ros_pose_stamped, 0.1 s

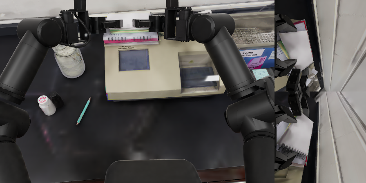R 711 16 248, 61 63 -48, 50 -77 -39, 80. L 708 127 248, 65 -57 -50, -45 -82 36, 78. Camera 5 7 859, 54 3 -84, 2 -100 -3
right_pose: {position: {x: 0.7106, y: 0.0161, z: 0.2475}, orientation: {x: -0.847, y: -0.150, z: -0.412, w: 0.301}}
right_gripper: {position: 0.0796}
left_pose: {position: {x: 0.7079, y: 0.1265, z: 0.2481}, orientation: {x: 0.855, y: -0.126, z: 0.422, w: 0.272}}
left_gripper: {position: 0.0781}

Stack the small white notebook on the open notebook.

right_pose: {position: {x: 0.7077, y: 0.0164, z: 0.2466}, orientation: {x: -0.845, y: -0.157, z: -0.411, w: 0.303}}
right_gripper: {position: 0.0767}
left_pose: {position: {x: 0.7047, y: 0.1236, z: 0.2483}, orientation: {x: 0.852, y: -0.132, z: 0.422, w: 0.280}}
left_gripper: {position: 0.0763}
